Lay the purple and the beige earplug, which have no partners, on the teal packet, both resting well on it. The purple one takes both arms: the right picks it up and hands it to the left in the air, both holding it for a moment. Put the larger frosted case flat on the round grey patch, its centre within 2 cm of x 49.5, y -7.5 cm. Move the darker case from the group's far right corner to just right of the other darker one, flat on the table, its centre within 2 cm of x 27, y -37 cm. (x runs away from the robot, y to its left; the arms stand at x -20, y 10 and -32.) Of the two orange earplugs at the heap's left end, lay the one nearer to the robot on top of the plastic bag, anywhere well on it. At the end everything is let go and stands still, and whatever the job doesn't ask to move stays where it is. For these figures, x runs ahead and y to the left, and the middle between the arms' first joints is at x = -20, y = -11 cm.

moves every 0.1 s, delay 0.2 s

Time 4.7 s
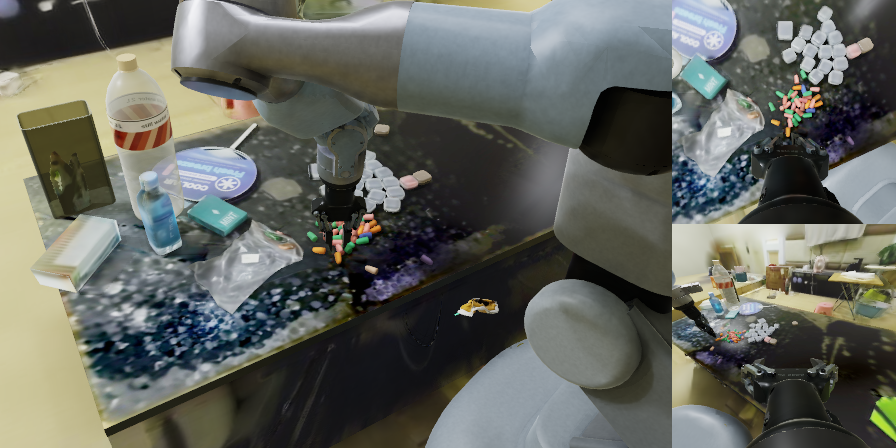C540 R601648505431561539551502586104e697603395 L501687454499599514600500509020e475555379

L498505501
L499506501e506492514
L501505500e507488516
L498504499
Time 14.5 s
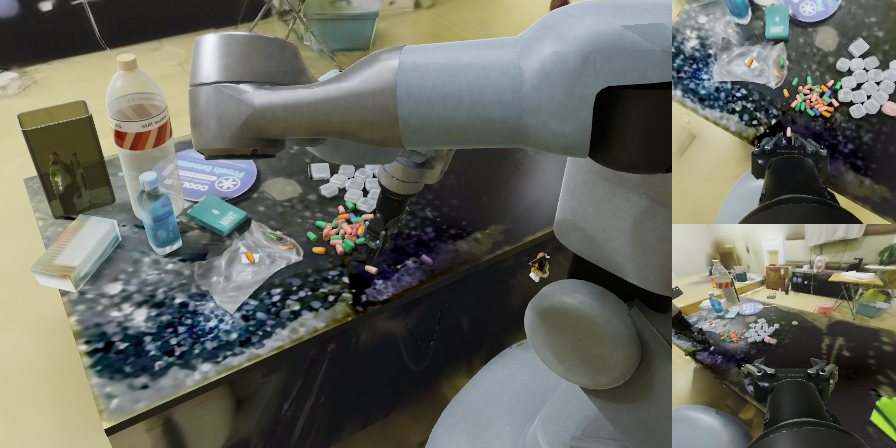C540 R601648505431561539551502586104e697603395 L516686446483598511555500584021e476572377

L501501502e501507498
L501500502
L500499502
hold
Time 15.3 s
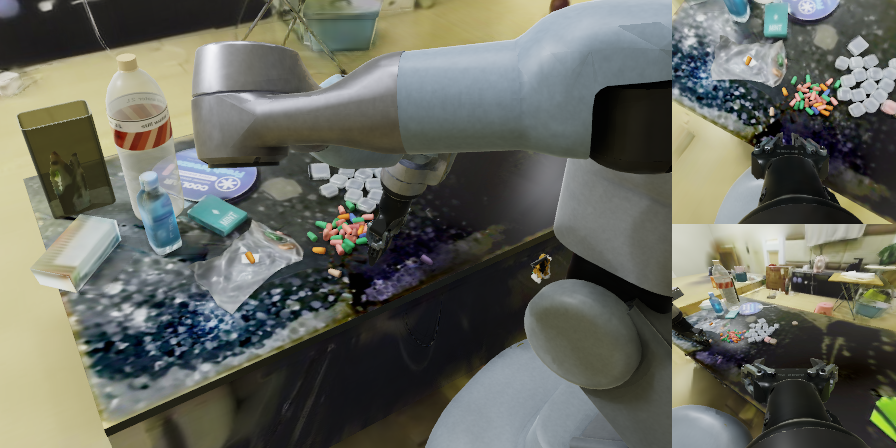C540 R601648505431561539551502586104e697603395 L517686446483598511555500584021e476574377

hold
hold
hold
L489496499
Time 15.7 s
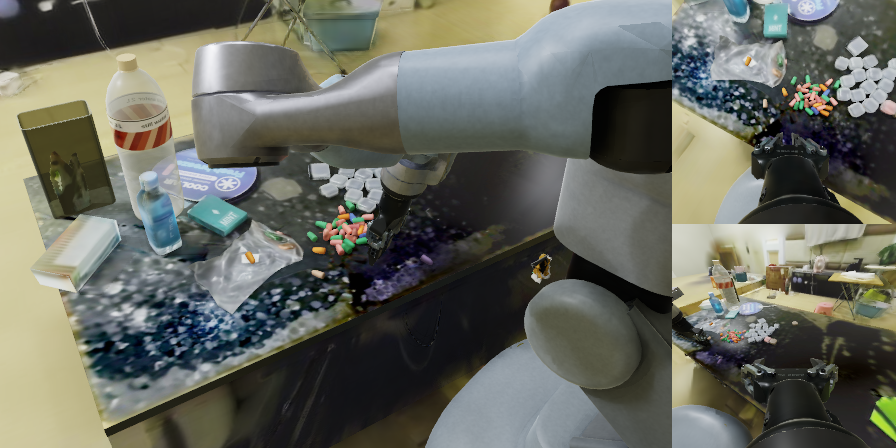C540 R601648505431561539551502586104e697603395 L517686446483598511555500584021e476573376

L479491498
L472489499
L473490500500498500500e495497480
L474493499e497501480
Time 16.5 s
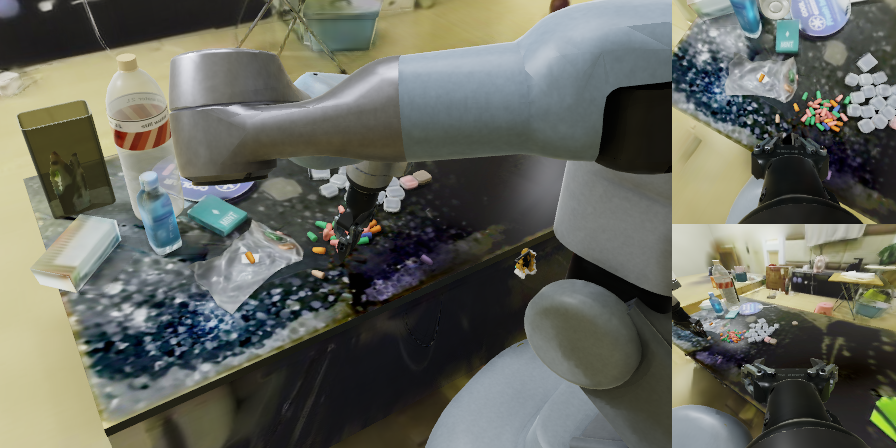C540 R601648505431561539551502586104e697603395 L503682445483598510554500584021e474571366

L484503500e500506491
L490502500e501507493
L493504498
L494504499
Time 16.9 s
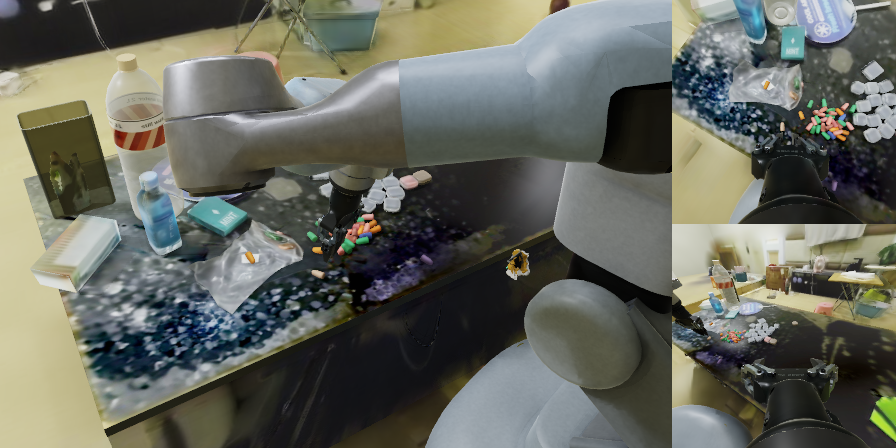C540 R601648505431561539551502586104e697603395 L497683445483598511553500585021e474571363

L493504499
L495503499
L495504499
L495505498
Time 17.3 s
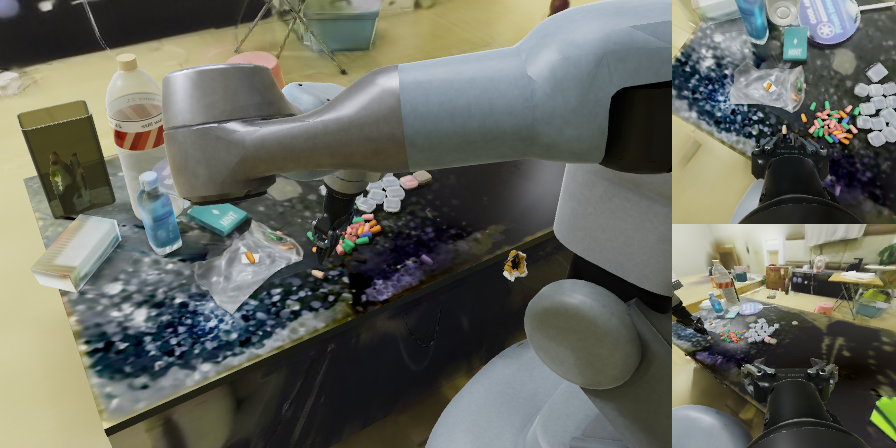C540 R601648505431561539551502586104e697603395 L495684444483598511553500585021e474572362

L495505498e501508496
L496504498e502508496
L499502499
hold
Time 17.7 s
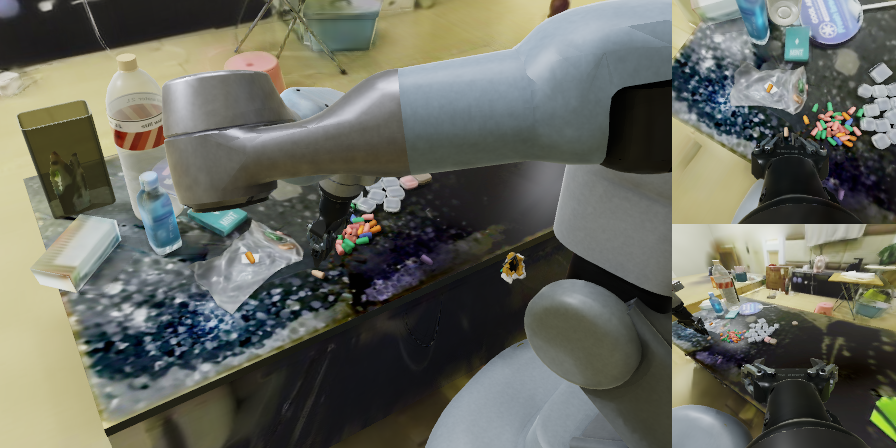C540 R601648505431561539551502586104e697603395 L493686444483598511553500585021e474574361

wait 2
L498506499500498501500
L498512499500497501500
L500514499
L500512500
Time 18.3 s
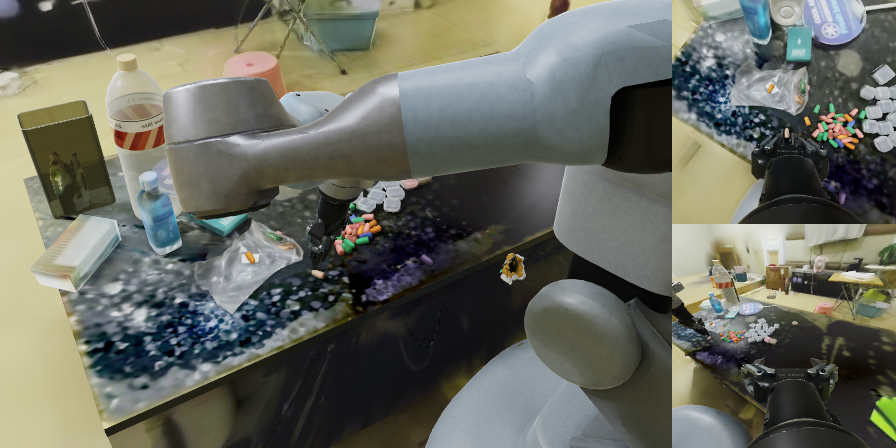C540 R601648505431561539551502586104e697603395 L492688444482598511551500586021e474575361

L499510500
L499510501
L500506500499499500486
L501503500499499500486
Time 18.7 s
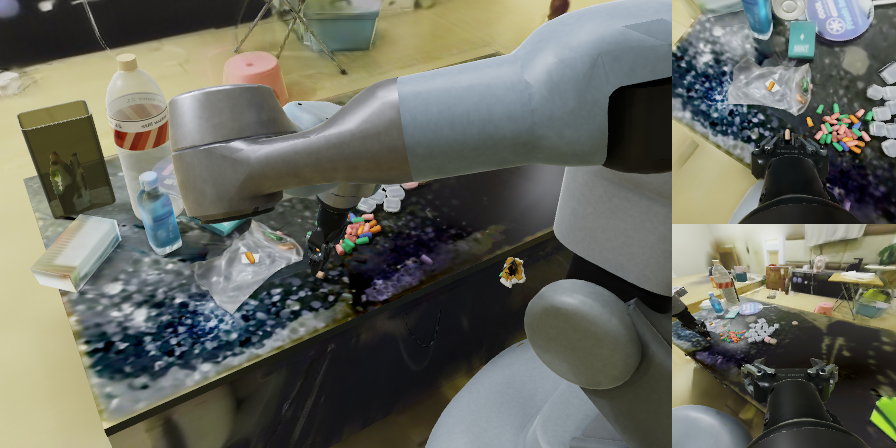C540 R601648505431561539551502586104e697603395 L492691444482598511551500586021e475577362

L502501500500500499491e501504498
Le501504497
hold
hold
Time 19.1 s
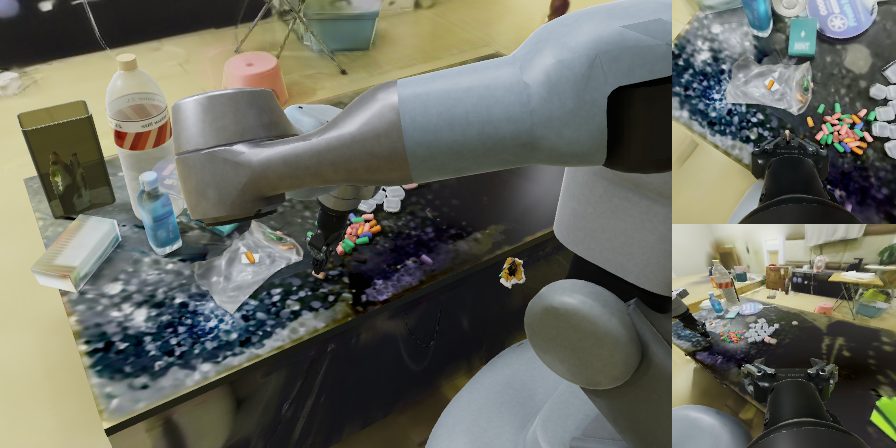C540 R601648505431561539551502586104e697603395 L492693444482598510550500587005e475578362

hold
L500493500
L500487500
L493474508
L486464514
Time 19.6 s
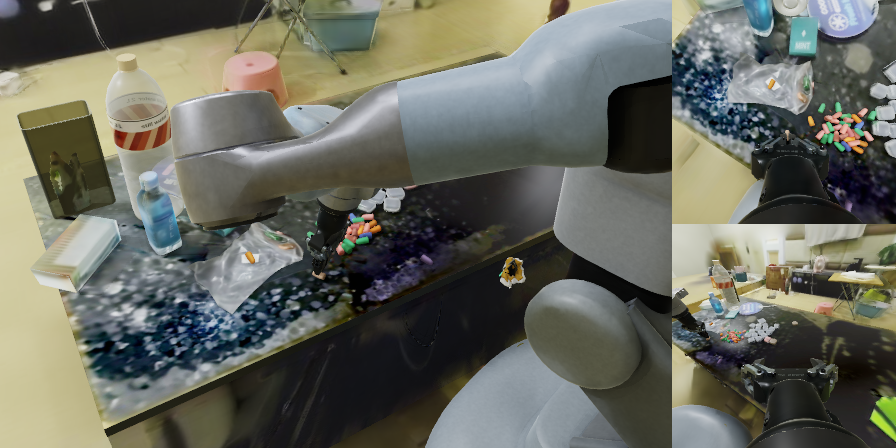C540 R601648505431561539551502586104e697603395 L492692443482598510550500586005e475578361

L487473513
L494490506e500501497
Le501505497
hold
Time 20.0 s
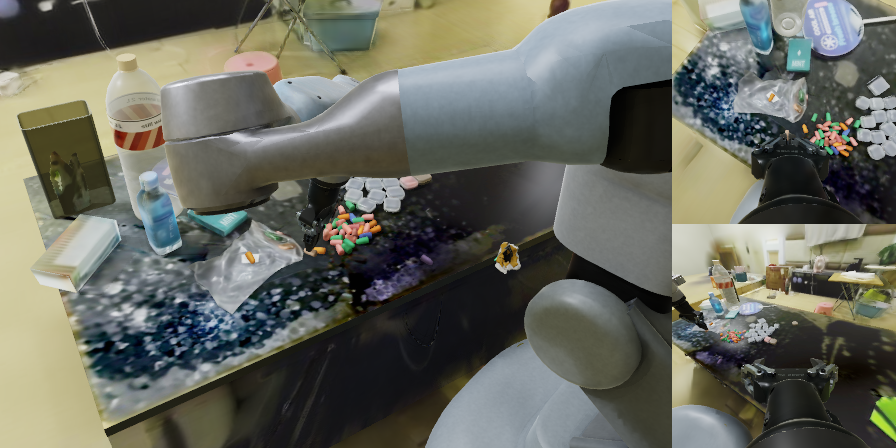C540 R601648505431561539551502586104e697603395 L488682447482598510550500586005e474574361

hold
hold
L489495508500504500500
L479491517500508501500
L469489524501509502500
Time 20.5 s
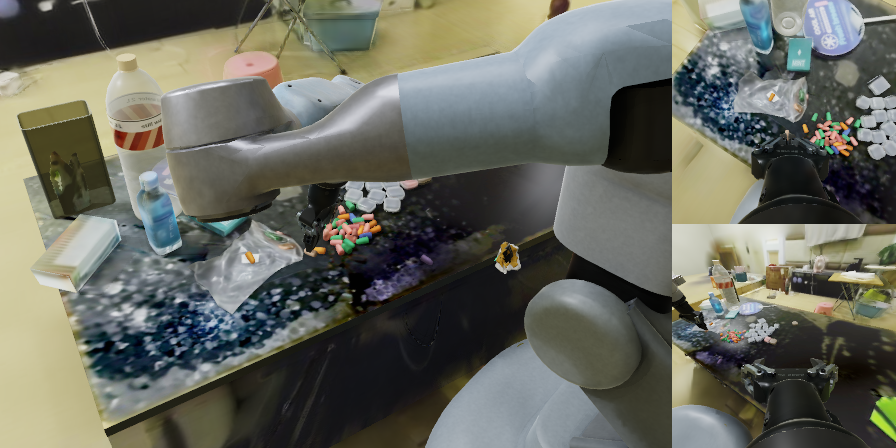C540 R601648505431561539551502586104e697603395 L488682447483598510552500586005e474575360

L470491526502509501500
L468492525501509501500e501501507
L478494517501505501500e501502506
L480498518501505500500
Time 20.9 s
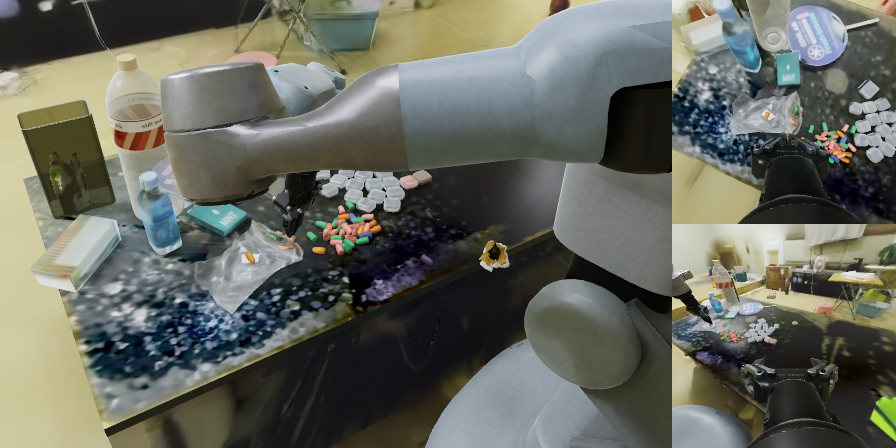C540 R601648505431561539551502586104e697603395 L478679455484598513563500578005e474572363

L476500520500509500500
L467497524501510501500
L476498516501506501500
L477500515500506501500
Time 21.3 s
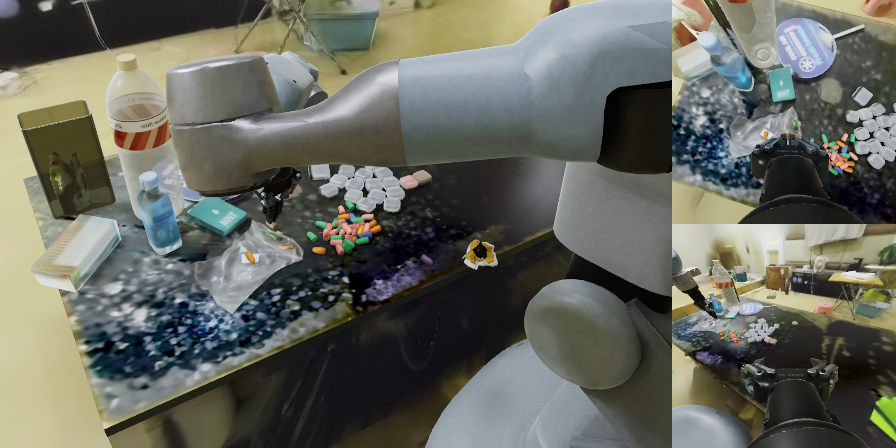C540 R601648505431561539551502586104e697603395 L469678463486598516572499569005e474572367

L475502521500509501500e502488523
L468501524501509502500e503475532
L473499514500506502500
L472502512499507502500
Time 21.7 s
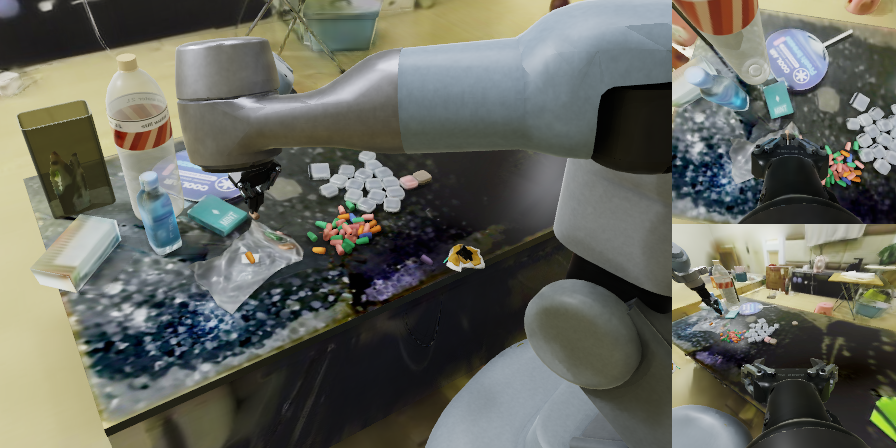C540 R601648505431561539551502586104e697603395 L460679471488597519580498560005e475569374

L472506519500509501500
L466504518499509504500
L471512509499505504500
L482522504
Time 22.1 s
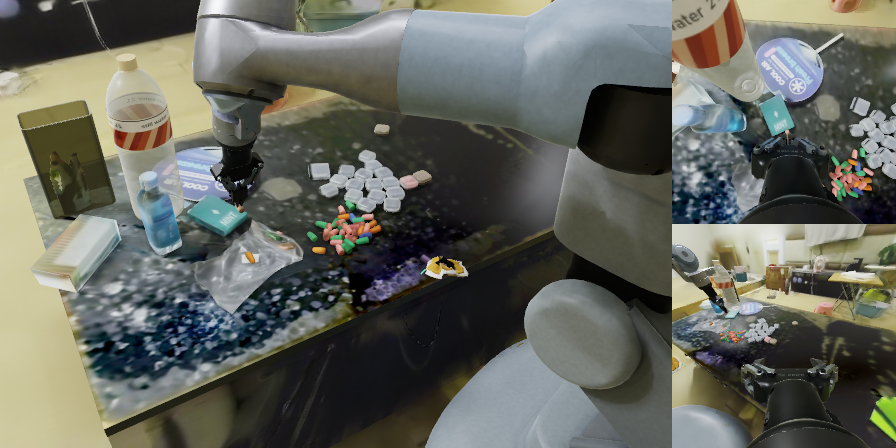C540 R601648505431561539551502586104e697603395 L452681478491597521587497550005e478561387

L494521500e508507515
L499514500e507500513
L497503500500500501516
L496499501500500501516
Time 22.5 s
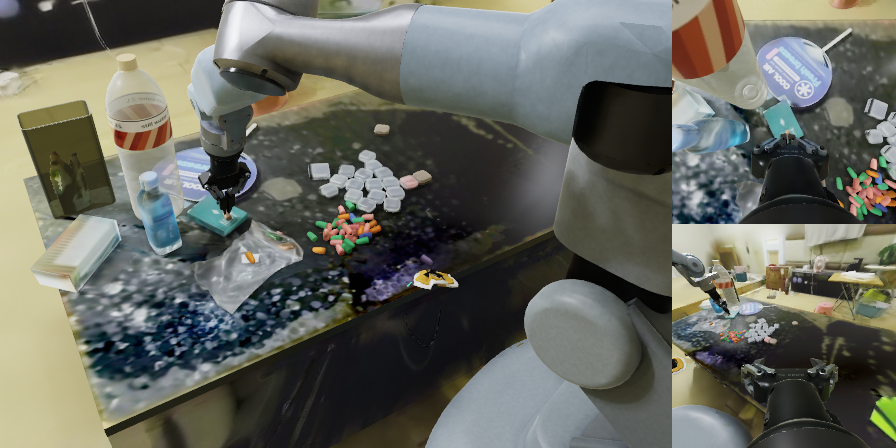C540 R601648505431561539551502586104e697603395 L447688480489597521588500548005e481562395

L498498501500500500512
L499498501
L500499502
L500499502
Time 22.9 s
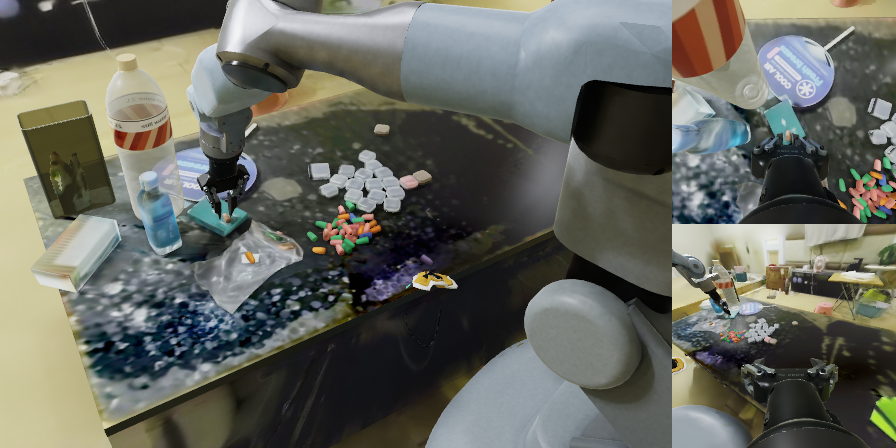C540 R601648505431561539551502586104e697603395 L446688480489597521588500548020e482562396

hold
L500492501
L500486501
L499470501
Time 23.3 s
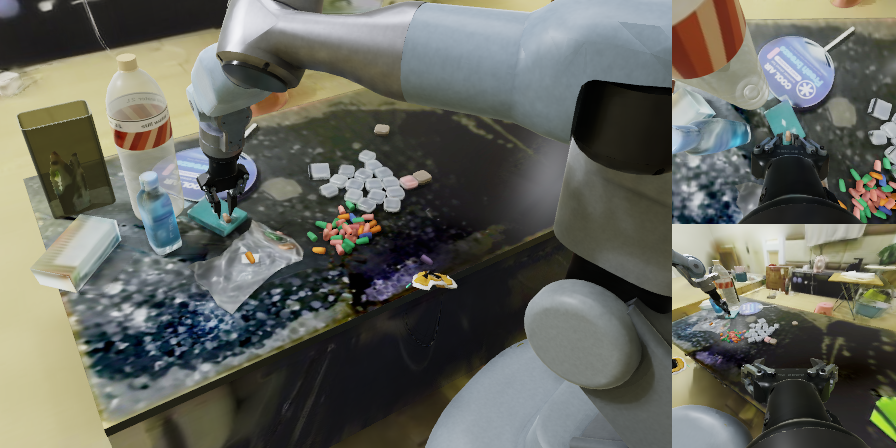C540 R601648505431561539551502586104e697603395 L446688480489597521588500548021e482561396

L499458501
L499469504e498473497
L499488502
L501500498
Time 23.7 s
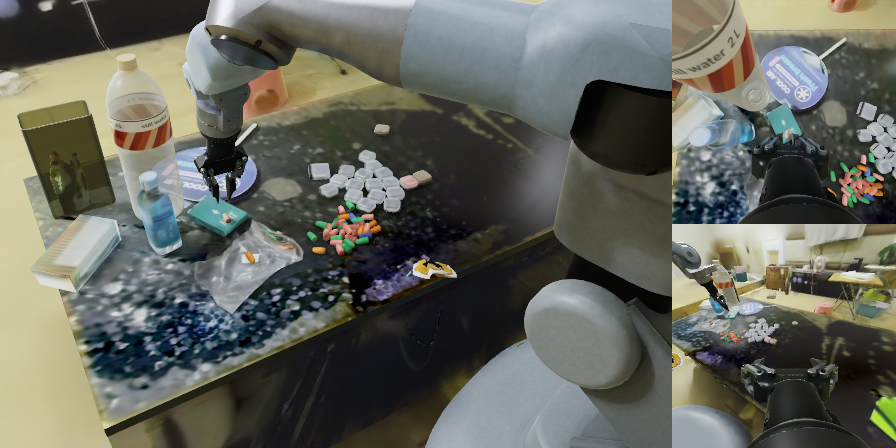C540 R601648505431561539551502586104e697603395 L446677480489597521588500548021e481554394

hold
hold
hold
hold
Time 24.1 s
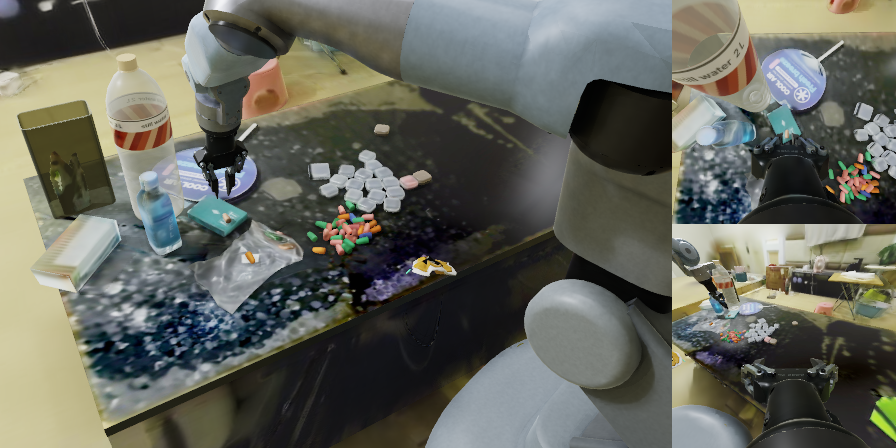C540 R601648505431561539551502586104e697603395 L446676480489597520588500548021e481551394

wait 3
R490506492498501498500
R481511483496502496500
R472511477496501496500e507497510
R471511476496501495500e524486528
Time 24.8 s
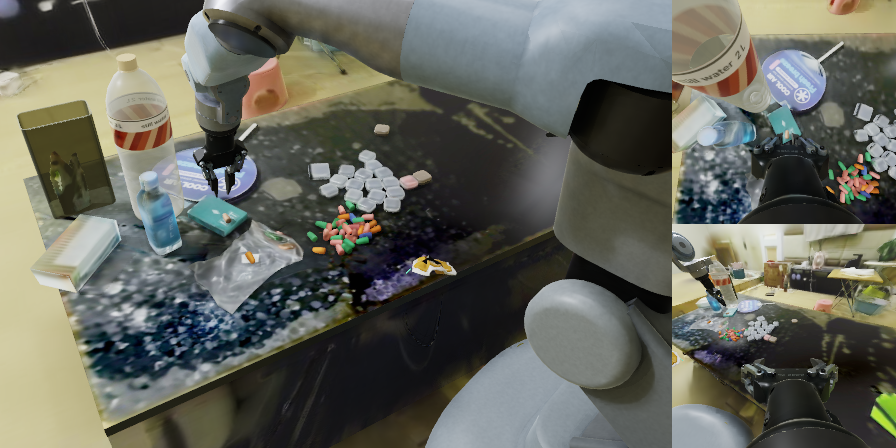C540 R600650503433563539552502585104e697603396 L446675480489597521588500548021e481551394

R471513473495501495500
R480509479497500497500
R482511478496499496500e525480560
R478513478495501495500e521486580
